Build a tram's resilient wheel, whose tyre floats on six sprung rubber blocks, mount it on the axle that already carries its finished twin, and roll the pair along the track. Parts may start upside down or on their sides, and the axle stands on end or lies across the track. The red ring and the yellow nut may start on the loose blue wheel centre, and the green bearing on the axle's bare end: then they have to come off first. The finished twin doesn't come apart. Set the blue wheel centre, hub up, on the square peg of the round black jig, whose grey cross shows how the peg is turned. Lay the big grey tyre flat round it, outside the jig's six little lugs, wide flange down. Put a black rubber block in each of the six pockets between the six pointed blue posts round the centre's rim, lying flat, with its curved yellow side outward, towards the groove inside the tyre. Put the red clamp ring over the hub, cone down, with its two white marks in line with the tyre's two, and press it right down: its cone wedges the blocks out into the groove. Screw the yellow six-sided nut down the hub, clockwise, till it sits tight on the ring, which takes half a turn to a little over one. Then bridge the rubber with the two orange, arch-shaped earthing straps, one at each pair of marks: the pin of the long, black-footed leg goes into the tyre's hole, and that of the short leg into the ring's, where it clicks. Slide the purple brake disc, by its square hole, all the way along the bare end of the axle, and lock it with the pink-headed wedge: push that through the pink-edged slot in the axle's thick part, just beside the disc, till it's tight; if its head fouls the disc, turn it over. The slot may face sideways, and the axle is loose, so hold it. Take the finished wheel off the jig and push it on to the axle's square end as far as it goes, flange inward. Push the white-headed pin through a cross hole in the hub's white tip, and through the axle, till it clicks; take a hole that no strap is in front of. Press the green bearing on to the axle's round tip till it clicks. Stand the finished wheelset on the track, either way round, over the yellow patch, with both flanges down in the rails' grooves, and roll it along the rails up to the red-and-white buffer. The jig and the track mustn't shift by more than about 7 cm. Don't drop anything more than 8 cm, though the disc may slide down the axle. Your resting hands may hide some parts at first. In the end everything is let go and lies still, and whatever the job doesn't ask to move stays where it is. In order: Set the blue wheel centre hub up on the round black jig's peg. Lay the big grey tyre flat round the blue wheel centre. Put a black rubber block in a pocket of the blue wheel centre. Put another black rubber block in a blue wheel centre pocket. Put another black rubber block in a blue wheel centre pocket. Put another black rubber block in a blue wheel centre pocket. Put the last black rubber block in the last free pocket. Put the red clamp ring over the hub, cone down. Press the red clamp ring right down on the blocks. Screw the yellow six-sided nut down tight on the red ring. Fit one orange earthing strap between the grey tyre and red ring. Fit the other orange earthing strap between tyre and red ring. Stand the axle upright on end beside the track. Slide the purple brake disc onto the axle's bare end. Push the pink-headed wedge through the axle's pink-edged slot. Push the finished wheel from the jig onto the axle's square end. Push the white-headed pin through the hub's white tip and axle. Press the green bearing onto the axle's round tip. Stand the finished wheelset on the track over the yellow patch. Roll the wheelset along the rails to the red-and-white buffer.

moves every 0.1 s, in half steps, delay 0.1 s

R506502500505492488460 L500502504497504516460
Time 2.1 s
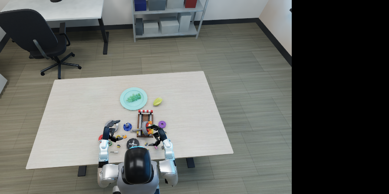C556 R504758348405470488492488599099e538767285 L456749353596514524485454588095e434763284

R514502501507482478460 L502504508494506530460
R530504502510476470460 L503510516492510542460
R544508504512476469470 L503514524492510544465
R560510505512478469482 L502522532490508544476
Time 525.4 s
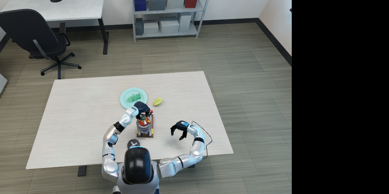C556 R550764350450555434421502562046e567729310 L494740372509598480582504557031e446725333

R500496502
R500496502
R500496502
R500496502
R500496502
R502496502
R502496502
R502496502
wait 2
L498506500
L498512500498500502490
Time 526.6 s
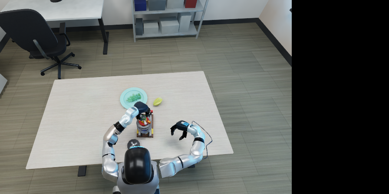C556 R550764351449556434421502562046e567729310 L494741371509598480582504557031e446726333

L498514498
L500516500498500502490
L498516500
L498516500498498500490
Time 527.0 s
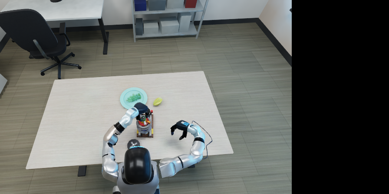C556 R550764351449556434422501562046e567729310 L494743371508597479582506557031e446727333

L496514498
L494518498494500504490
L492524496492500506490
L492526496492500506490
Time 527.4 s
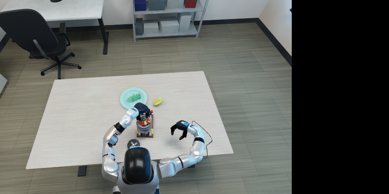C556 R550764351449556435422501562046e567729310 L494743371509598480582504557031e446727333

L494524494492500504490
L494522494492498504490
L494522494492498504490
L494524496492498504490
L492524496492498506490
L492524494492498506490
L494524494492498504490
L492524496492498504490
L492524496492500506490
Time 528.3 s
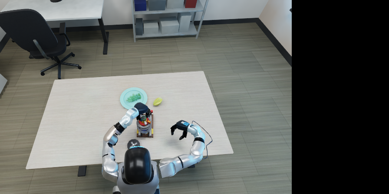C556 R550764351449556435422501562046e567729310 L494744371509598481582503557031e446727333

L492524494492500506490
L492522494492498506490
L494522494492498504490
L492524496492498504490
L496512498494498504490
L498502500496498502490
L498504500496498502529
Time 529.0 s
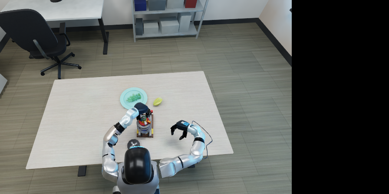C556 R550764351449556435422501562046e567729310 L494744371509598481582504557031e446727333

L498504498498498502529
L498504500498498500520
L500498500500500500514
L500496500502502498510
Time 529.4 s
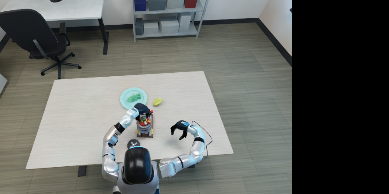C556 R550764351449556435422501562046e567729310 L494745371508597478581506558045e446727333

L500496502502502498508
L502496502502500498507
L502494502502500498506
L502496502500500498505
